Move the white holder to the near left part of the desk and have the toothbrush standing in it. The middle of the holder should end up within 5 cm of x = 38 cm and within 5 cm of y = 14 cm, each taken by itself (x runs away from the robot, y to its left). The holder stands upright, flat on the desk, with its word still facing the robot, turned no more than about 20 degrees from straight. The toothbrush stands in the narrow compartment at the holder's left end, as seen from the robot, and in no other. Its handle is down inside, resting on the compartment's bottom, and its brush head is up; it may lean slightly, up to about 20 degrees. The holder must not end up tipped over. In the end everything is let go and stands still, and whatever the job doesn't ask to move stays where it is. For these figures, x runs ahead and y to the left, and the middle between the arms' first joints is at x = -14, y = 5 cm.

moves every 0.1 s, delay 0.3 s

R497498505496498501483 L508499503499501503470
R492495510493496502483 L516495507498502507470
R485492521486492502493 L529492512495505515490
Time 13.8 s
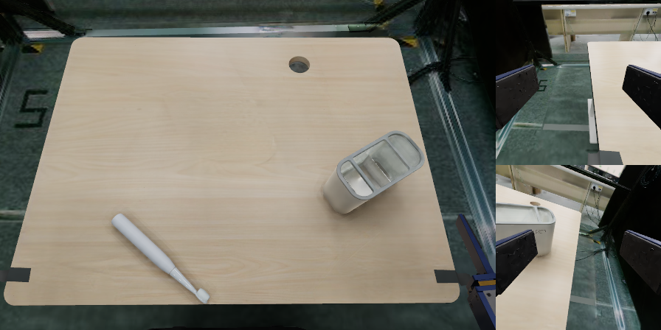C568 R586605272501535594596472509086e599590132 L383607267498538592600501502086e387590125

R479490530480488503500 L540490515492507521500
R477489535478486504500 L540489515490509524500
R476491537477486504500 L538490513489510526500e515521562
R479493532481488503500 L536492510489512526500
R482495528484489503500 L534495507488513526500
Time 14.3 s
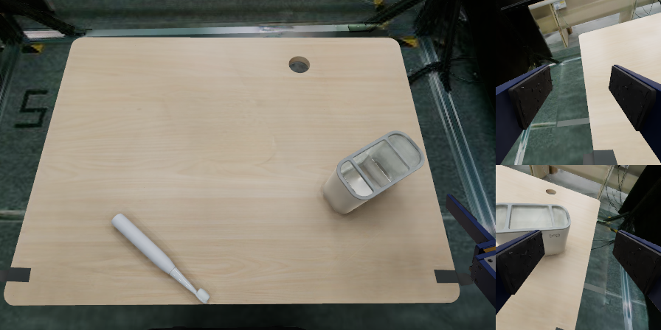C568 R579603281487558580594482528071e610594160 L397606271495548587596526491058e394598138

R488497519489493502500 L531497503488514525500
R492498510494496501500 L532498501487515524500
R496499504497498501500 L529501498486515524500e531493537
R499498501 L529501497486517522500e531491530
L529504494486517521500
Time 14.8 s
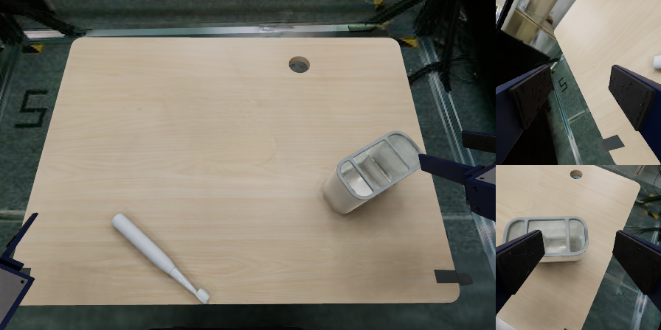C568 R570602295472578556588498547071e615586201 L417606274487565575567561458058e404603168

L528504493486518520500
L526507491484519519500
L526508489484520519500e525487514
L526509487484521518500e526487508
L526510486484521516500
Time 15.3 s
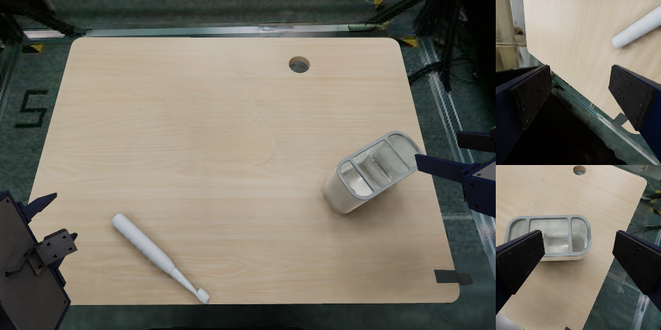C568 R570603295470579553588500548071e615585203 L432609271480579559520562424058e418598185

L528511485483521515500
L529511485483522514500
L531513484483522512500
L534514482483521511500e526483500
L533513483486518508500e526484495
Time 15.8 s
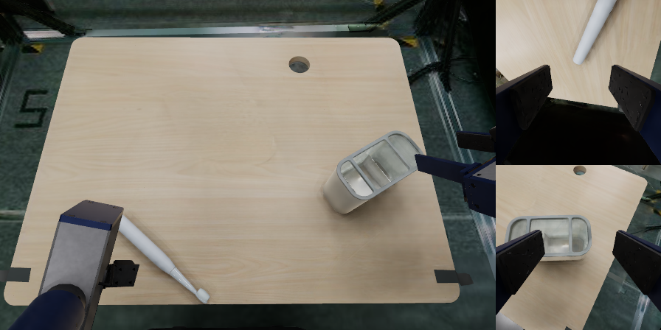C568 R570603295470579553588500548071e615585203 L448616263474588539470531410058e430591192

L531512484489514505500
L521508489494509503500
L513504494498504502500
L506502498
Le503499495
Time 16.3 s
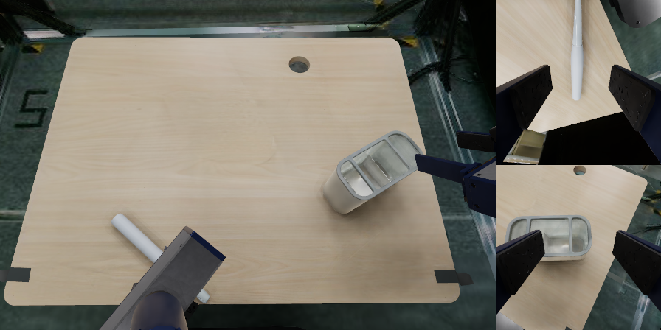C568 R570603295470579553588500548071e615585203 L465623254471593524438501421057e441584193

L499499501e502500495
L499499501
L498499501
L498499502
hold
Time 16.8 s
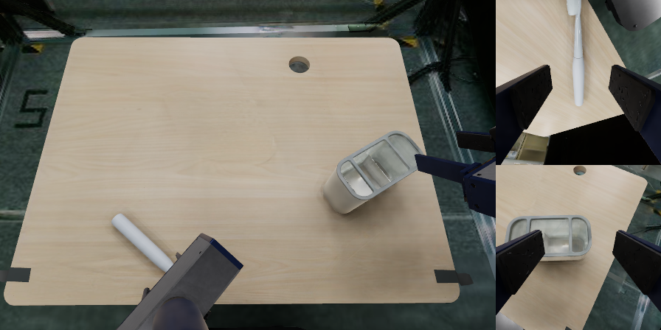C568 R570603295470579553588500548071e615585203 L468624252471593523436499423057e443582192

hold
R498509504 L497508503
R497518509500499500500 L495516506
R495526513 L492524508
R493531515500498500500 L490529509500499500500
R492527513 L491526507e495506494
R493522511 L493521506e498504493
R495516509 L496516504
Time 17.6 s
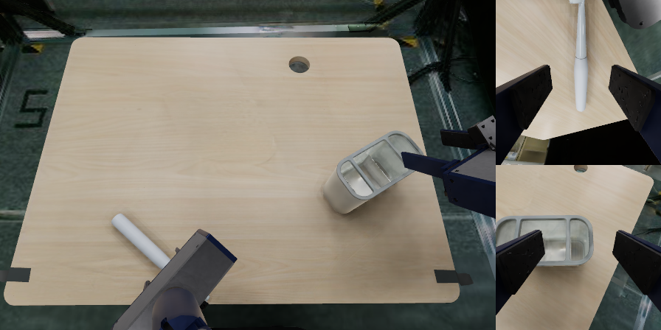C568 R568610300469579553586500550071e612587202 L466631255471593524436500423057e441584192

R496511507 L496513503
R497507505 L497509502
R498505503 L498505501
R499502501 L499502501
hold
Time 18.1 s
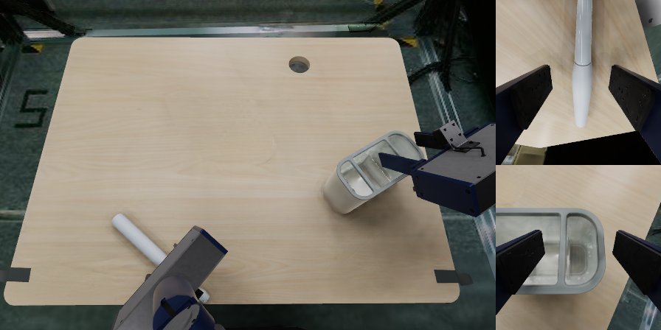C568 R565621304469579552586500551071e608589202 L463641258471593524437500423057e438587190

hold
hold
R501500500500500500460 L500501500500499500460
R500500500500500500460 L500503500500500500460
R500500500500500500460 L500502500500500500465
R500500500500500500461 L500501500500500500478
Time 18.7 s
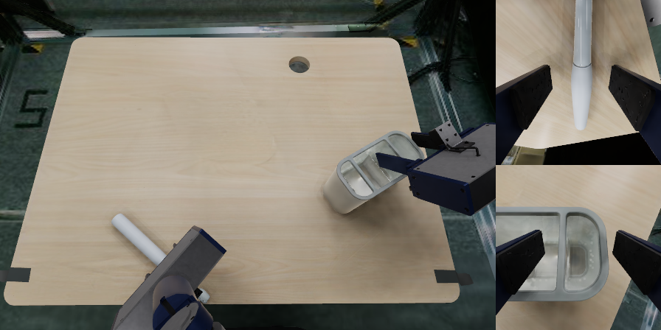C568 R564622305469579552586500551059e607590202 L463642258471593523437500422046e438587190

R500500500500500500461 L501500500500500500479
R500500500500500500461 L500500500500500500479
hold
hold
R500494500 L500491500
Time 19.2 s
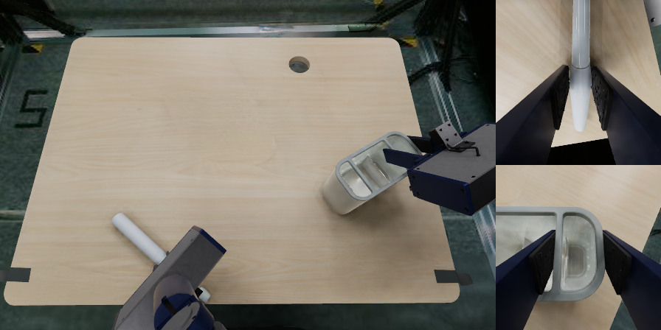C568 R564622305469579552586500551040e607589202 L463642258471593524437500422022e437587190

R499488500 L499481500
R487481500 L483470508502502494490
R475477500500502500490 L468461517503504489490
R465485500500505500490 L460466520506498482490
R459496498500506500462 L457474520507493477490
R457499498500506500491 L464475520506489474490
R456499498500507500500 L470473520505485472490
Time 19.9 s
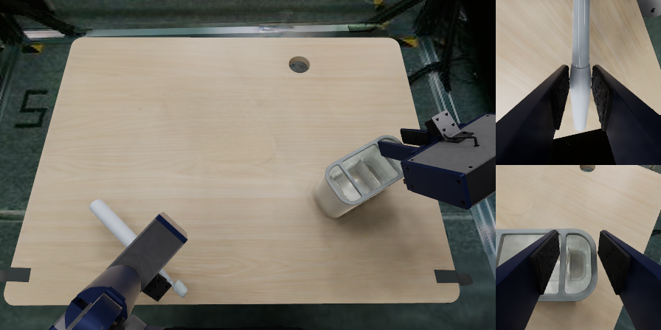C568 R557614305470579553587500548024e603589206 L454629263483595527436510424022e433590191

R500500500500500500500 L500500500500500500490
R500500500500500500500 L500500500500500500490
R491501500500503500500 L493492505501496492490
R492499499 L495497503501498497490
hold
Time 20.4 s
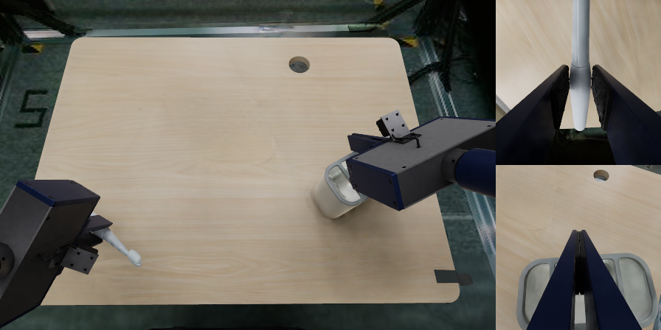C568 R543613304475580555591500541000e591591209 L442620269508594534453533418022e427593190

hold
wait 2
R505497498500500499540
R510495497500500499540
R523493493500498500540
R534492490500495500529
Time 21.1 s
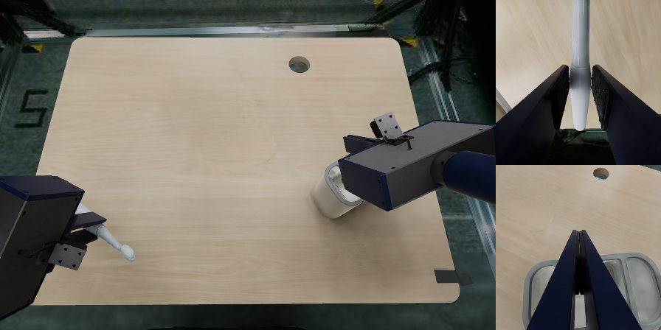C568 R541613303475580555591501540010e590591209 L440619270511593535457536417022e427593190

R539498488500495500515
R541504488500496500500
R529513496
R515520503500499500500
R503518506
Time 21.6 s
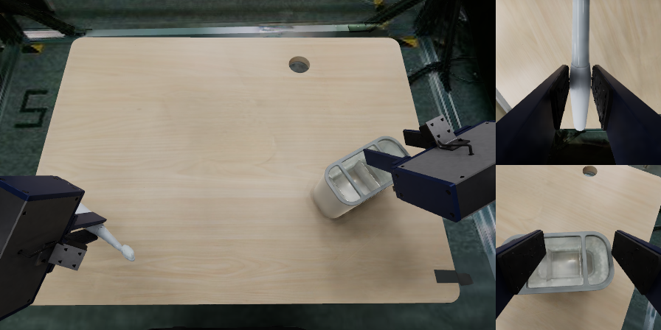C568 R556611300472579554589500546068e601590205 L440619270511593535457536417022e427593190

R497515508
R496512507
R497510505
R497507503
R498504502
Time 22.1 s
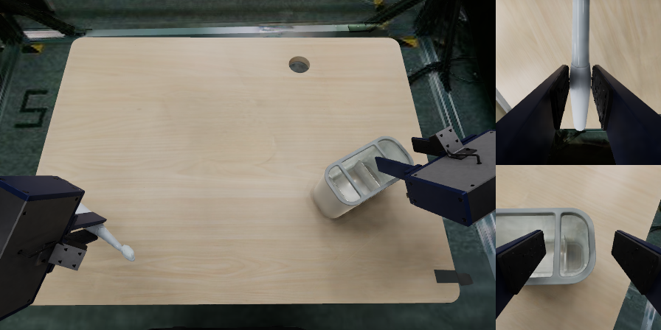C568 R562619301471579553588500548068e605591200 L440619270511593535457536417022e427593190

R500502501
hold
hold
hold
R499500500500500500460
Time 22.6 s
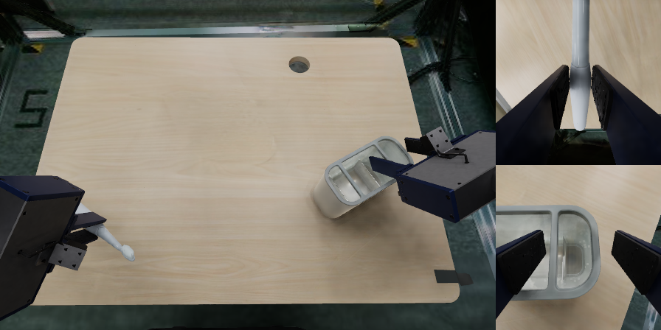C568 R561622303471579553588500548068e604592200 L440619270511593535457536417022e427593190

R500500500500500500460
R500500500500500500460
R500500500500500500461
R500500500500500500461
R500500500500500500461
R500496500
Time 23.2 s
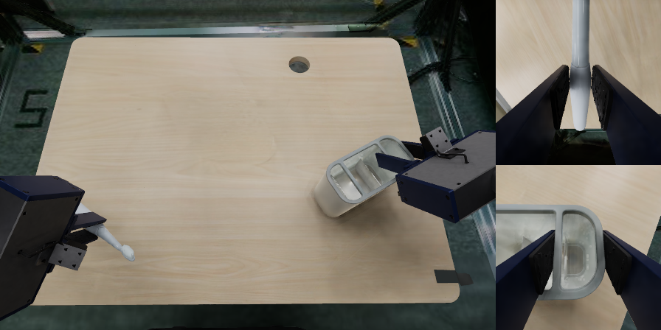C568 R561622303471579553588500548040e604592201 L440619270511593535457536417022e427593190

R500493500
R500492500
R500492500
R500495500
hold
hold
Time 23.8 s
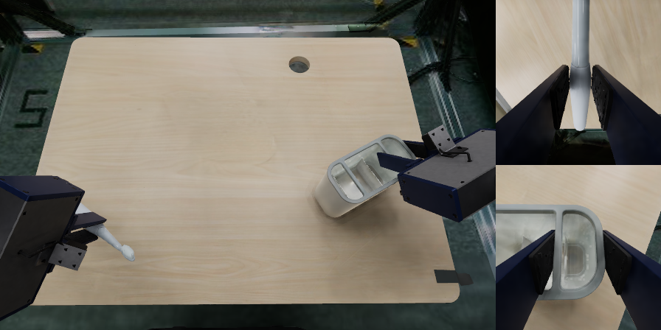C568 R561620302471580553588500548040e604591201 L440619270511593535457536417022e427593190

hold
R493498500 L497494505500498497490
R486497500 L495487510500496494490
R472494500500503500490 L492478519500490486490
R460492500500505499490 L489471525499486478490
R453494500500506499490 L490470525498484474490
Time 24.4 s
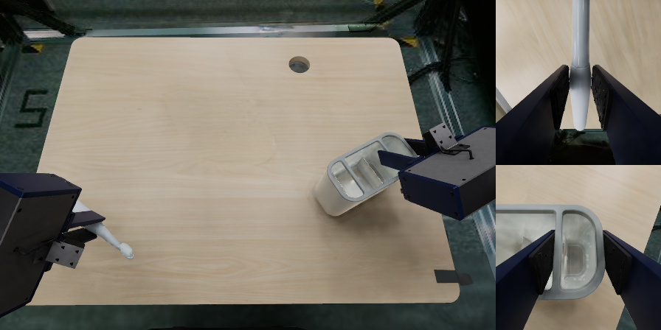C568 R560619302472580553588500547040e602591203 L439617272513593535459537417022e428592192

R451496499499507500490 L493470524497483473490
R450497499500508500490 L494472522494484472490
R450499499500509500490 L495472521493484472490
R451500499500510500490 L497472521491485473490
R450499500500510500490 L499472521490486473490e489481529
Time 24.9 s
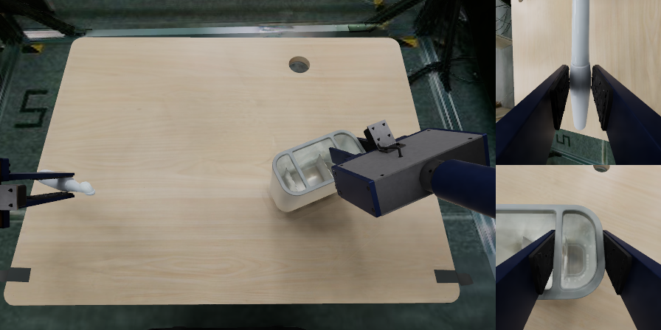C568 R537616302478581555593500537040e584592208 L434603284541582539502542409021e432582206

R450500499500510500490 L502470521488487473490e489481527
R451500499501510500490 L505469521486487474490
R452499499501509499490 L513468523483487477490
R450499499500509500490 L519468523481487480490
R450500499500508500490 L524473522484489487490
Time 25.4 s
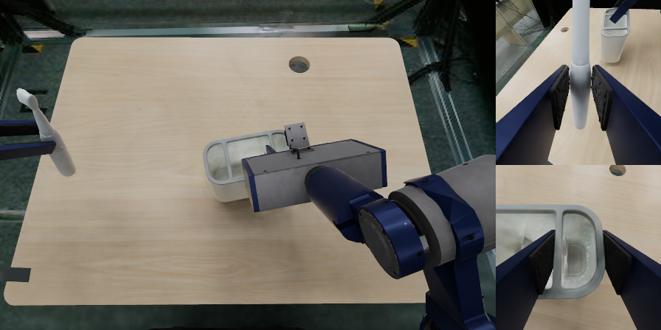C568 R511616301490580559598500518040e558590208 L435588295569561540543510410021e430570220

R450500499501507500490 L528479522487491492490
R457501499501504500490 L522489515493495496490
R464502499500502500490 L515496509
R475501499 L508500504
R485501499 L502500500
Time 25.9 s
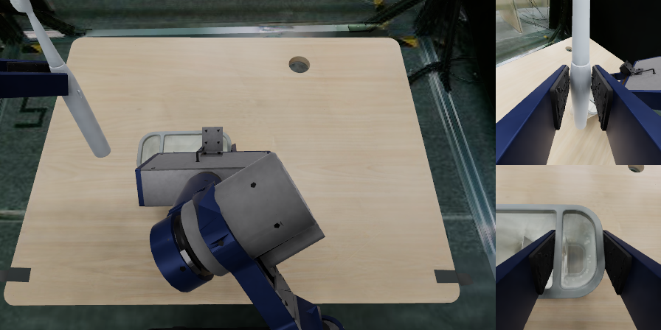C568 R485617301499580560600499502040e535579208 L445575307575553540559472424021e433557228

R493500500
hold
hold
hold
hold
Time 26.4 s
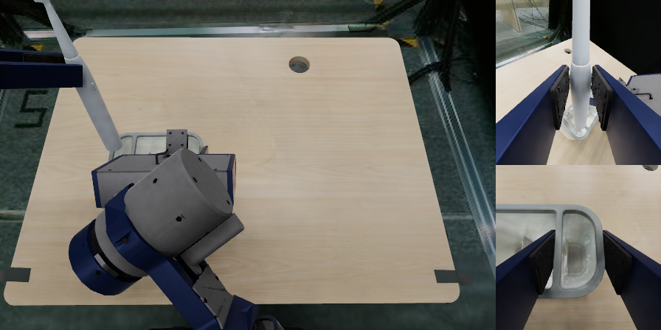C568 R475618300500580560600499501040e528573209 L448574308575553539559472425021e434556228

R500504500 L500503500
R501508500 L500507500
R501511499 L499514500501500499490
R500512500 L499519501
R500509500 L499516500
R501506500 L499512500
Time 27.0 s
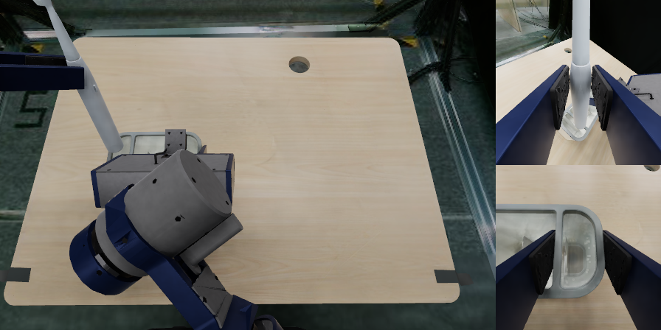C568 R475618301499579561600500501040e528573209 L448576308575552540559472425021e434557227

R501503500 L499506500
hold
hold
hold
R500500500500500500523
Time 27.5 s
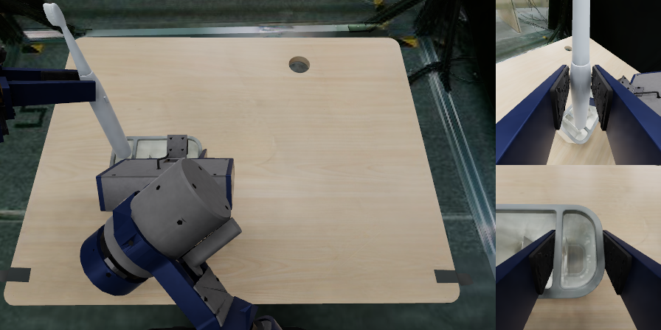C568 R474622301499579561600500501040e528574208 L448582308576551540559472424021e434560225

R500500500500500500523
R500501500500500499516
hold
hold
hold
R500491498
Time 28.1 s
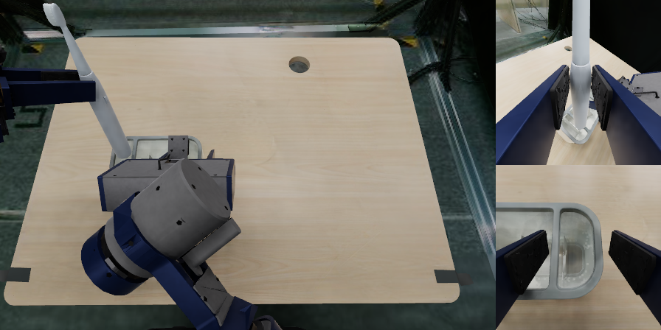C568 R475622301500580561600499501062e528574208 L448582308576551540559472424021e434560225

R500482495
R508467489
R516454485501499501500
R537465483502496501500 L499501500
R554478483503493501500 L498502500
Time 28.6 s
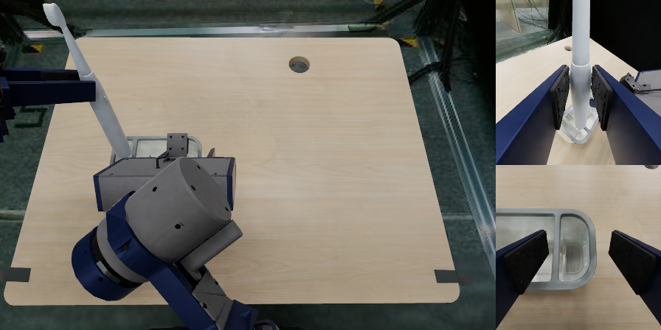C568 R476617299501579561600499501062e529575207 L448582308576551540559472424021e434560225

R561487482504492500500 L496504500
R561492480504491500500 L494505500
R563493480504491501500 L495505500
R563493481505491501500 L497503500
R554494483504493500500 L498501500
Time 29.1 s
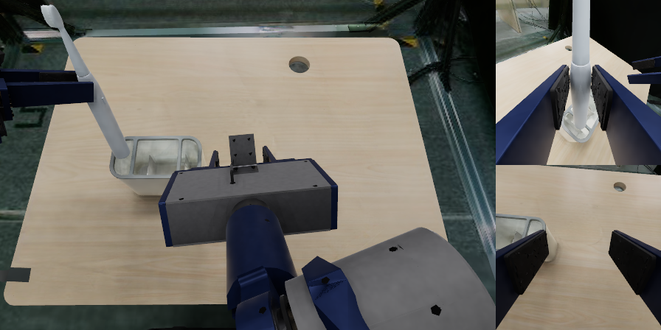C568 R499601290492576565599500513062e544587202 L447583308576551540559472424021e433560225

R547496486502496499500
R531497491
R518499495
R508499497
R502500500
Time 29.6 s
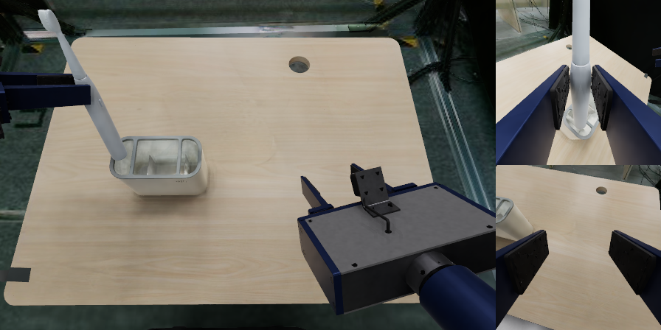C568 R528597282482571568597500525062e567598195 L446584308576551540559472424021e432561226

Re505500500
Re505500500
hold
hold
hold
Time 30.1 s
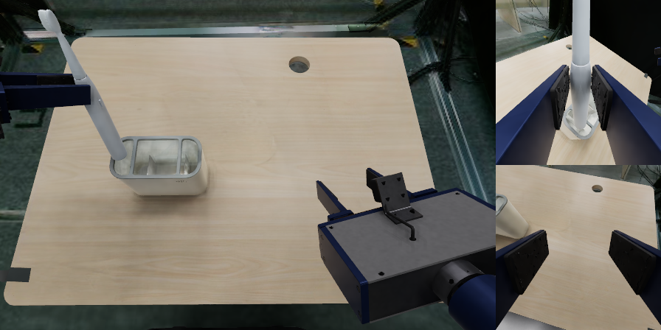C568 R531597280482572568597500526062e570599194 L446584308576551540559472424021e432561226

L500504500
L500507500
L500511500
L500514500
L500512500
L500509500
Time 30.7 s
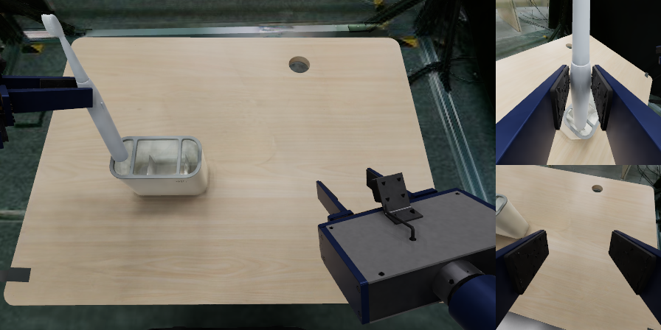C568 R531597280482572568597500526062e571599194 L446586308576551540559472424021e432562225

L500505500
hold
hold
hold
L500505498503499500490
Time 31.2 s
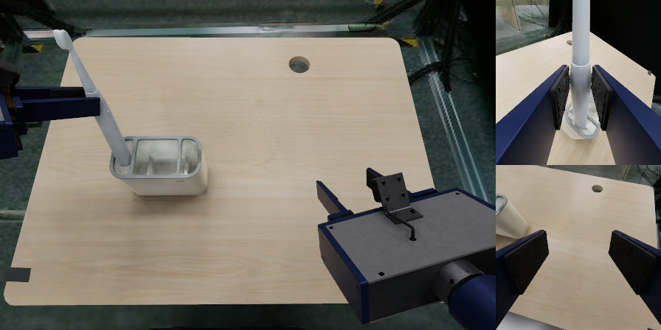C568 R531597280482572568597500526062e571599194 L446591308576551540559472424021e432564224

L500510496505499500490
L499519489510500501490
L501524483515500501490
L502527481515500500490
L502528481515500500490
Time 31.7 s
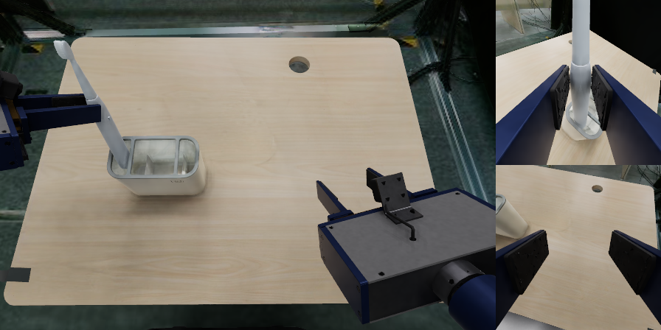C568 R531597280482572568597500526062e571599194 L445594307575549544560478423021e433567220

L501525486511500500490
L501524491507500500490
L500520496504500500490e495513486
L500516498e494511491
L500510499
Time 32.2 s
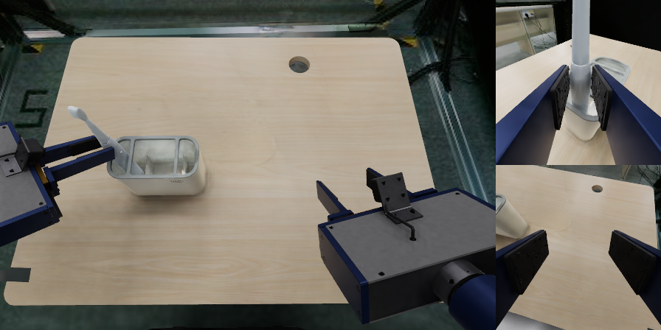C568 R531597280482572568597500526062e571599194 L445608299575537555560499420021e437576206

L500506500
L499504500
L499503499
L499503499
L499503499
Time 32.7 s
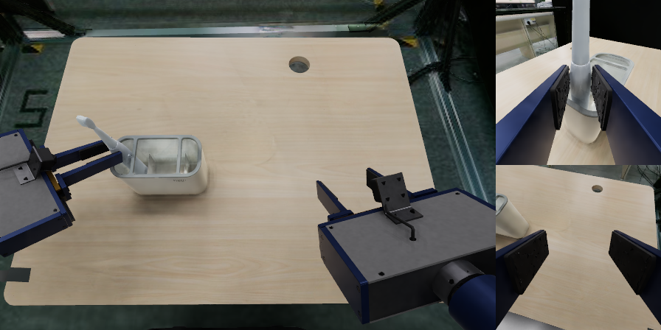C568 R531597280482572568597500526062e571599194 L447611299576533556559501420021e436579203

L499503499
L499503499
L500503499
L499503499
L499501499499500501536
L499499499499500501536
L500498500500500500522
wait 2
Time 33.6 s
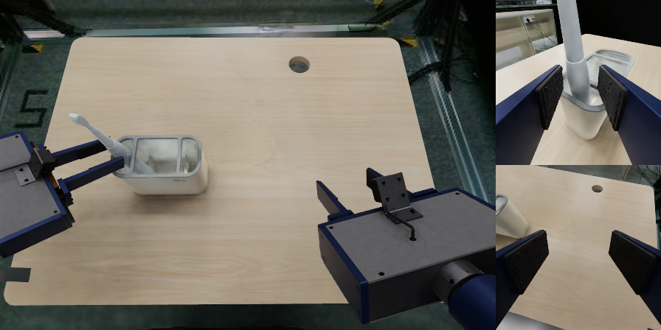C568 R531597280482572568597500526062e571599194 L446612298575535556559501420045e436579203

hold
L494498495
L488495491
L476488483
L464483476
L459479477
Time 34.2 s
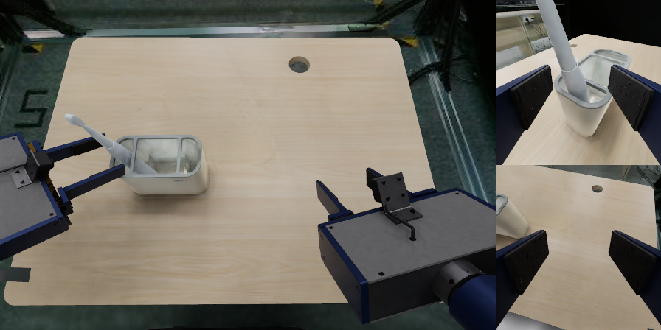C568 R531597280482572568597500526062e571599194 L445611297575535555559501419056e435580203

L457476480
L461478485e471512507
L467481488e472511505
L478487492
L487493495
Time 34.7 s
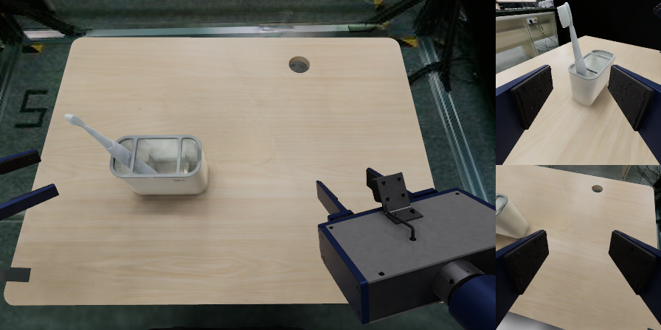C568 R531597280482572568597500526062e571599194 L425601286575535556559500420056e427584206

L494497498
hold
hold
hold
L507504504499500499493
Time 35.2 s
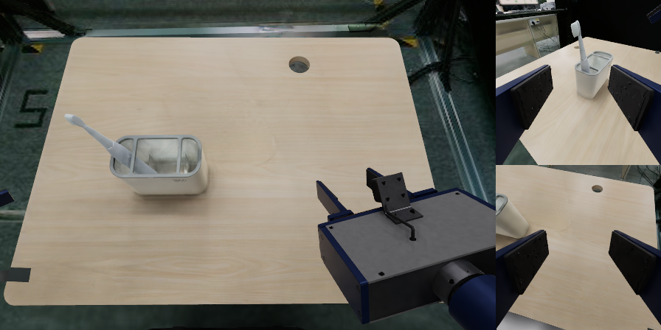C568 R531597280482572568597500526062e571599194 L417596282576535555559500419056e419586208

L515507508499500498493
L531515516498500494500
L545521524496500489500
L544520524495500489500
L539518522496500492500
L531514517498501495500e505500496
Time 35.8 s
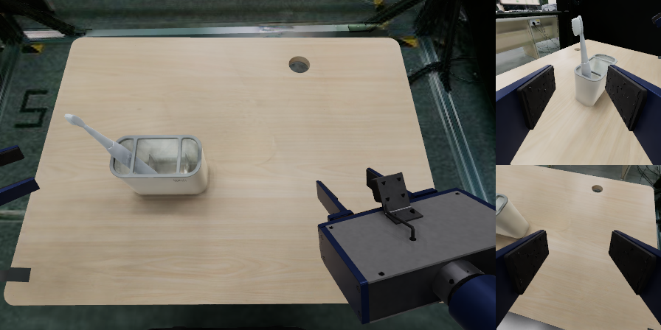C568 R531597280482572568597500526062e571599194 L425600288577531556560495420050e423585206

L523510513e502501497
L515507509
L511504507
L507502504
L504501502
